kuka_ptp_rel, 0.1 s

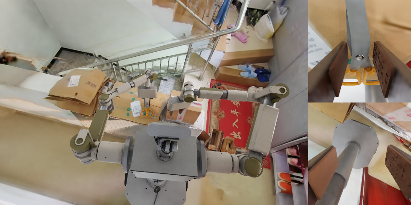R joints 17 74 -107 -70 -84 -110, 334 -72 336, -6 10 -99, 35 -93 -11, 59. L joints 14 89 -45 -97 96 -48, 496 137 108, -39 -3 -92, 5 -100 1, 29. Camera -161 49 1360, 48 2 -88, 9 -100 2

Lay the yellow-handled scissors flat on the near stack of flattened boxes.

R: GRIP(58.4)
L: PTP_REL {A1 0.07, A2 -0.13, A3 -0.37, A4 0.03, A5 -0.12, A6 -0.17}
L: GRIP(23.1)
